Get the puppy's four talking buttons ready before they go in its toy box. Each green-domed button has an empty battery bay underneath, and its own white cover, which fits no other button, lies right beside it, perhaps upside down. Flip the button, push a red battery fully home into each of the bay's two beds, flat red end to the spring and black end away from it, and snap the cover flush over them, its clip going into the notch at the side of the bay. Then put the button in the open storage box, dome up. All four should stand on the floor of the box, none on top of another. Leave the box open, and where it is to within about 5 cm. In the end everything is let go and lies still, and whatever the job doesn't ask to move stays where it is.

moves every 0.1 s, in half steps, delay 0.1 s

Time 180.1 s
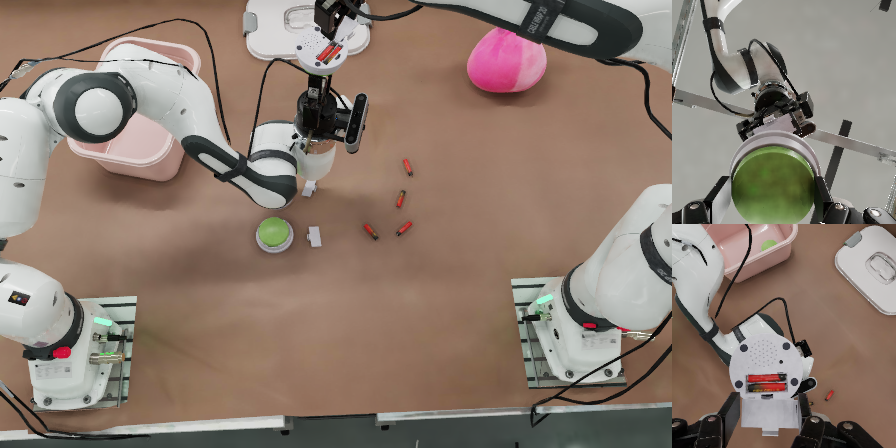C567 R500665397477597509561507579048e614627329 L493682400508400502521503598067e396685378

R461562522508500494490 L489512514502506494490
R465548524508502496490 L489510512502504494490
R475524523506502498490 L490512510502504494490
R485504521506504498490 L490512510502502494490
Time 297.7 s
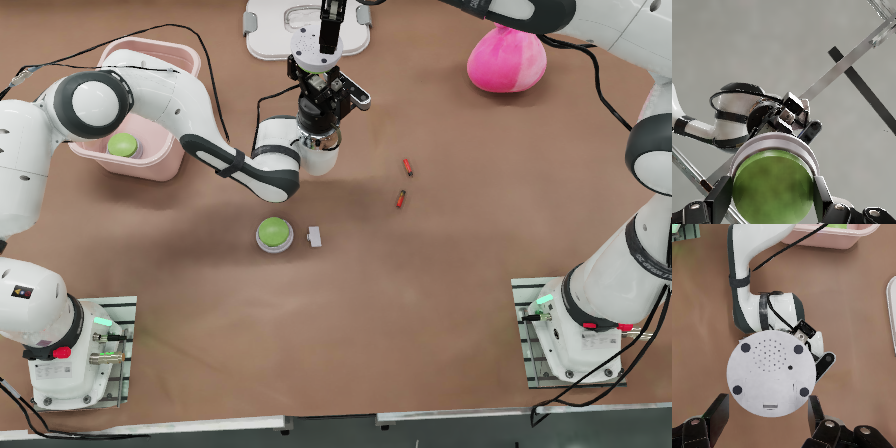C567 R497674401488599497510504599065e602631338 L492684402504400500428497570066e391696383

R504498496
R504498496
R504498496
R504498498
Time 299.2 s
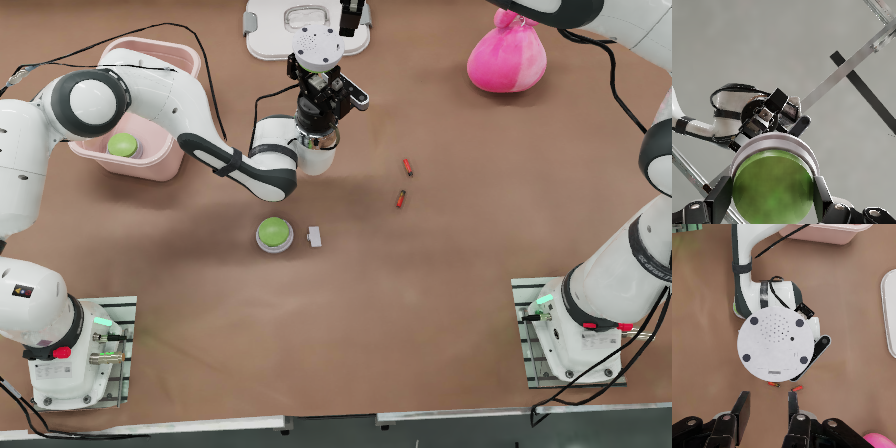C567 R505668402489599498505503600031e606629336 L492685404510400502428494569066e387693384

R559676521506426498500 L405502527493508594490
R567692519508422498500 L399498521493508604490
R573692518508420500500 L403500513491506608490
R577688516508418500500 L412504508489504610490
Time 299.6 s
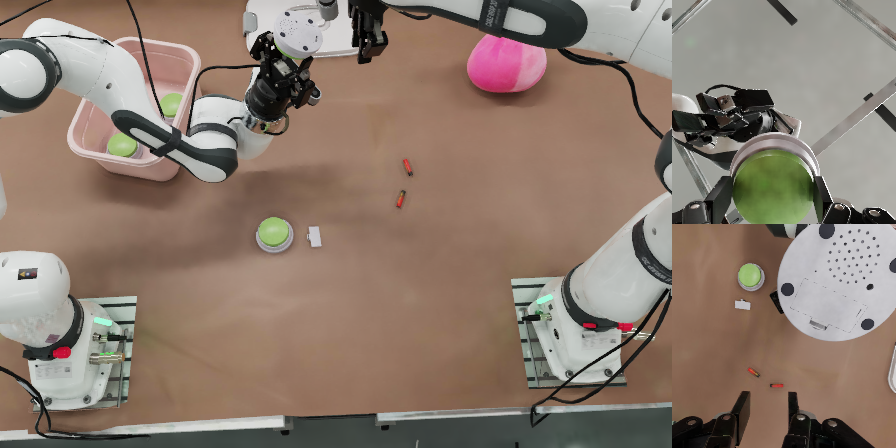C567 R511691406493600497469501595031e610628333 L480686412544410502437471572066e367673380

R579682514508418500500 L418510504487500607490
R577678516510418500500 L418516506485498605490
R575678516510418500500 L411524510485496603490
R573676518508418500500 L403528517485494603490
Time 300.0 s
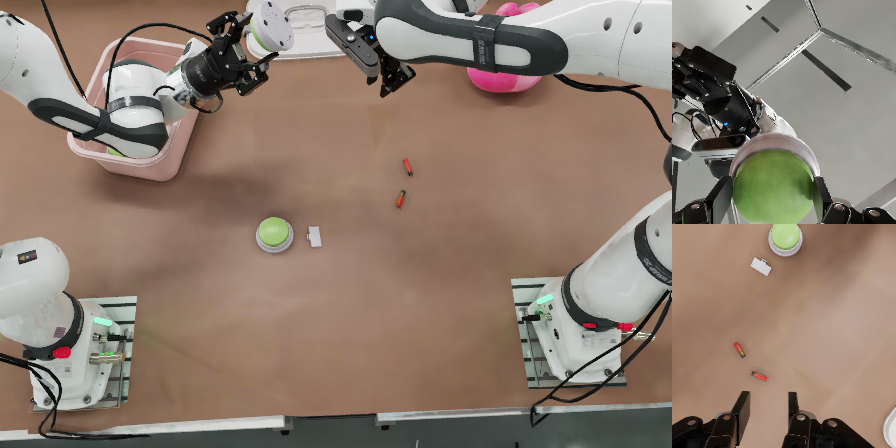C567 R520719409496600497433499574031e612628332 L469687416581441502460448575066e358643354

R573676518506418500500 L391536523485492601490
R569678521506418500500 L381542526487492599490
R567682527506418498500 L368552532485490595490
R565686529504418498500 L362558537486488591490
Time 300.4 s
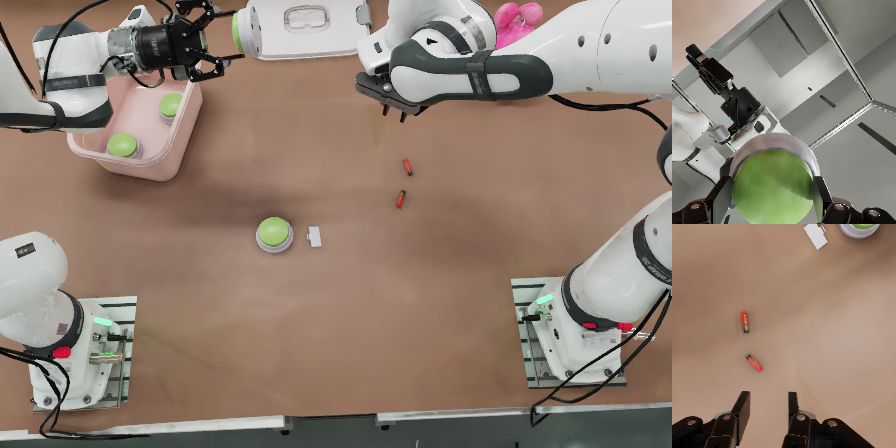C567 R530744411497600499408498540031e610628335 L456693420599488502491438578066e368630326

R561684527504424498500 L356564543484488589490
R557682527502428498500 L353566549484486585490
R545664522502446498500 L349572553486486585490
R533648518502462498500 L345578555486486583490
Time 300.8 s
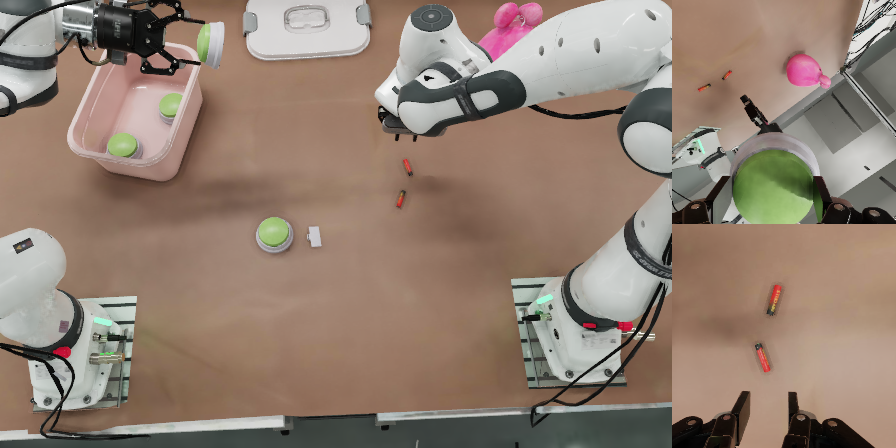C567 R538770414499600499400499502031e603632344 L436705426593537504519444581066e373629315

R521602513502478500500 L343584554486486583490
R514560511502488500500 L343588554486484581490
R510526510502494502500 L345590555486484579490
R507504512 L347594557486484577490
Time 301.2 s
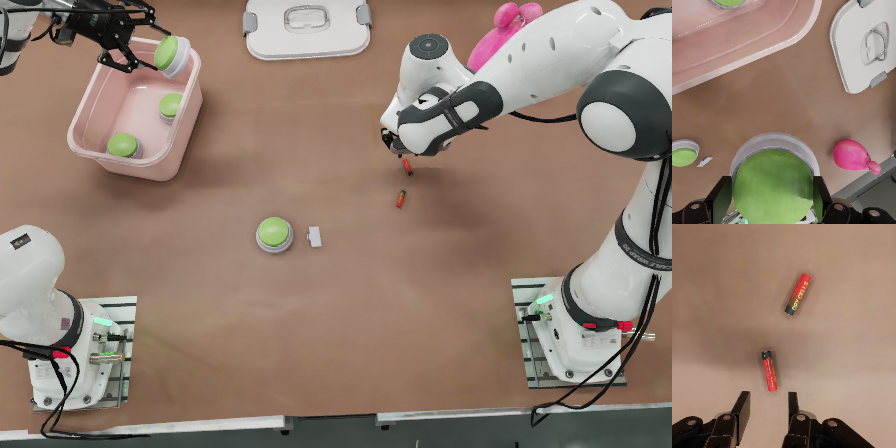C567 R540786414501600499400501490031e597637353 L412720433565576504540461583066e373629317

R507498512 L349594557486484575490
R507498512 L351592559488482576490
R510498510 L365586554489482568490
R510500508 L379580550491482560490
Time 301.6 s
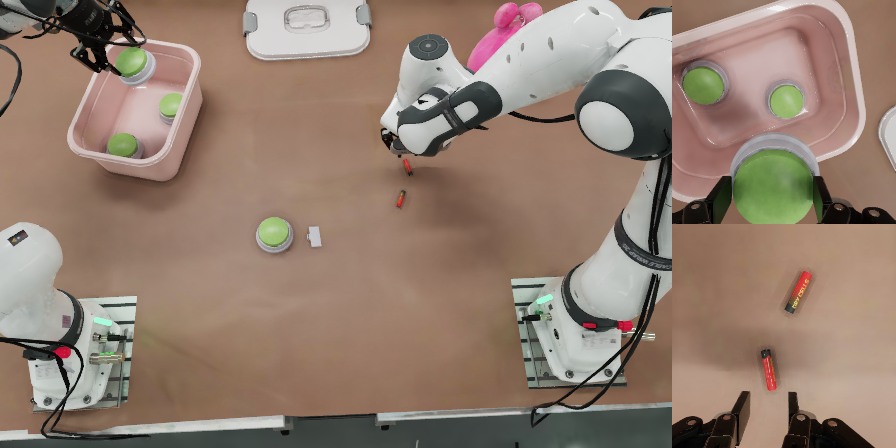C567 R540786415500600499401500490031e596637353 L389735440523597502550486586066e368630325

R508500504 L418588536494484538490
R506500498 L447600523495486520490
R504502496 L474622509496488506490
R502502494 L486640499496488500490
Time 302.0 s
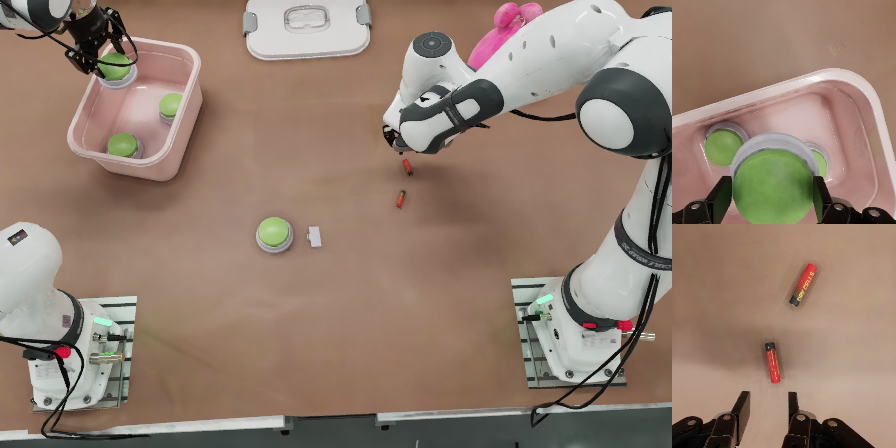C567 R541786416500600500401500489031e597637354 L376747446500600502549498587066e357633336

R502502494 L490654492496488498490
R502500494 L493660488494488498490
R500500496 L491638486494488500490
L491614486496488500490
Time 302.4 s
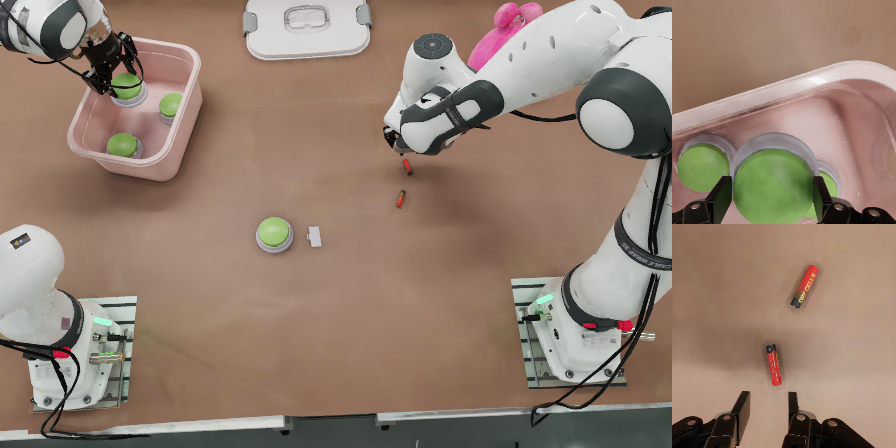C567 R541787416500600500401500489031e597637354 L376767447500600502549499587066e348639347

L489570487496488502490
R498496498 L485534489498488502490
R498496498 L482510491498488504490
R498496498 L478498493500488506490
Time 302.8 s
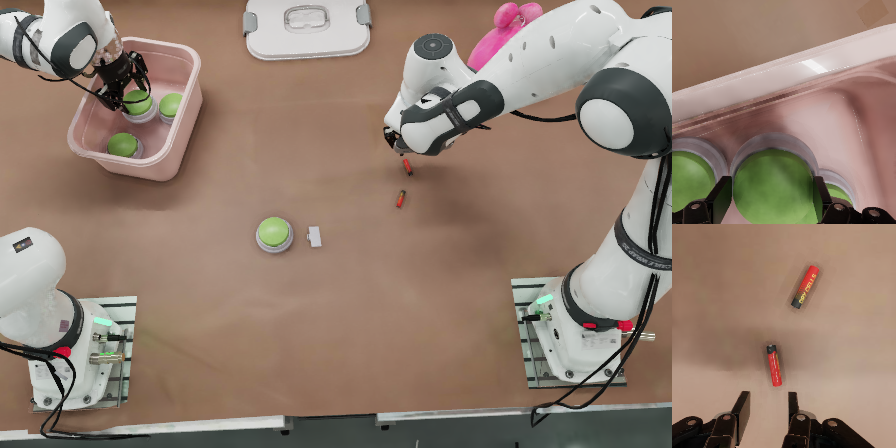C567 R541787416500600500401500489031e597637354 L377779446502600500549499587066e344644355

L478496493500488506490
L478498491498488506490
L480498491498490506490
L484496491500494504490
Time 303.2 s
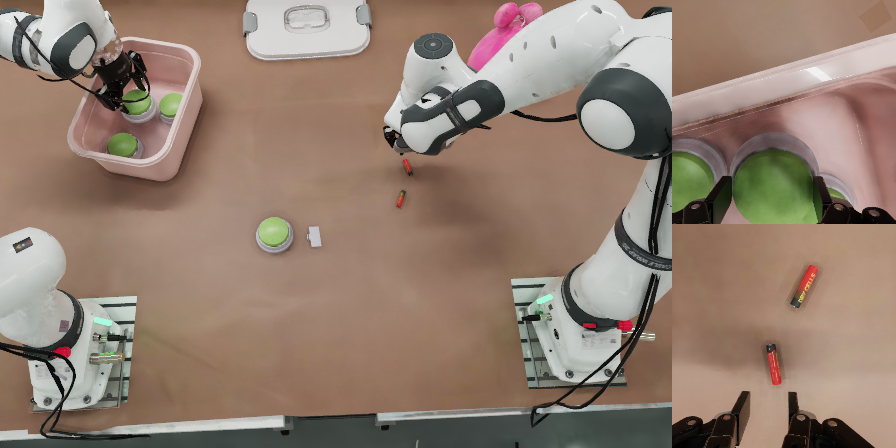C567 R541786416500600500401500489031e597637353 L376780446502600500546499589066e344644355

L488494491
L492494492
L496496490
L499500488
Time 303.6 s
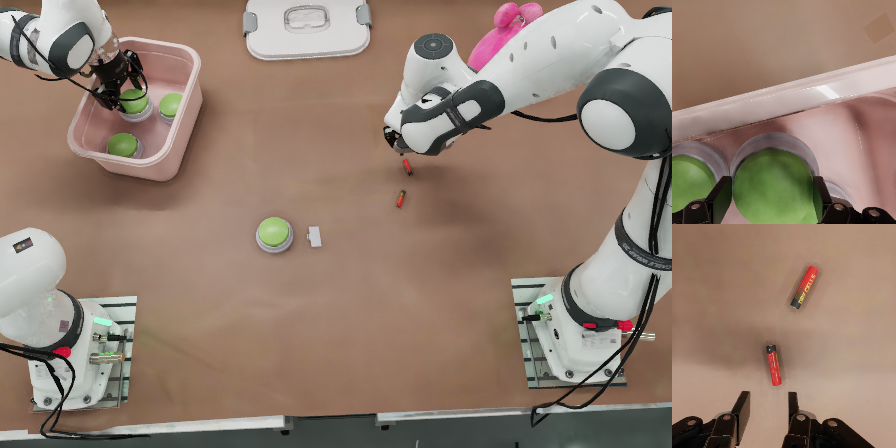C567 R541786416500600500401500489031e597637353 L375779447501600501545499590066e345644354

L501502488
L500502492
L500502496
hold
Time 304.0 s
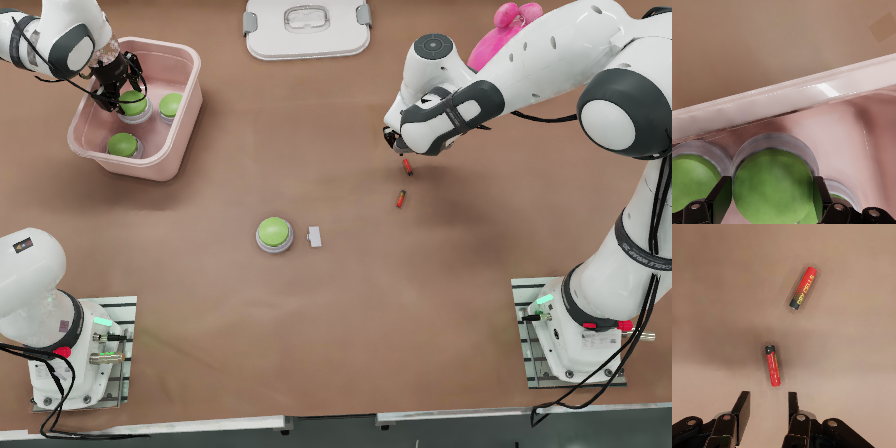C567 R541786416499600500401499489031e597637353 L375779445500600500545500589066e345643353

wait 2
L502510502
L502522502
L504544502
L506564504
L510568506
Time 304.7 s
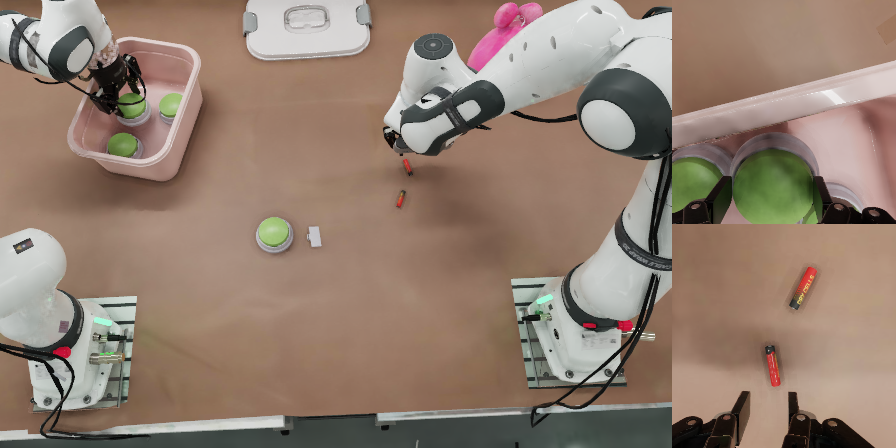C567 R541786416499600500401499489031e597637353 L373781444499600500544501590066e345643354

L514568509
L515558511
L513548515
L511538517
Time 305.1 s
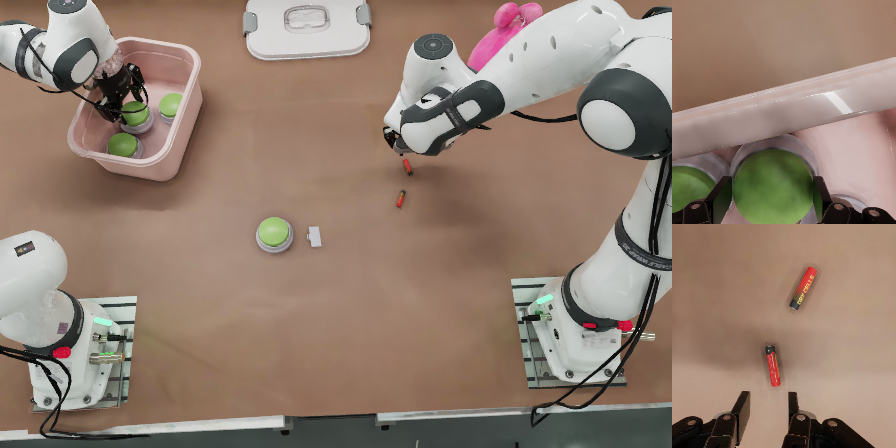C567 R541786416499600500401499489031e597637353 L373787443498600499544501590066e345646357

L511532517
L511526519
L513524519
L513522519502502496514
